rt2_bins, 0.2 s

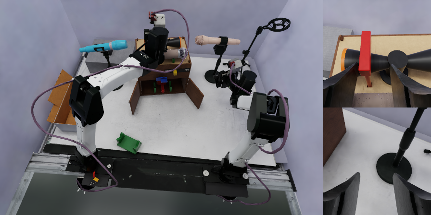R 482 -291 154, 90 41 -13, 42 -90 9, 46. L 507 54 320, 98 14 -13, 14 -99 0, 42. Camera -188 -13 849, 53 2 -85, 7 -100 2

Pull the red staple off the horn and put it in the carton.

0 112 137 142 123 131 134 119 128 128 128 128 128 128 133
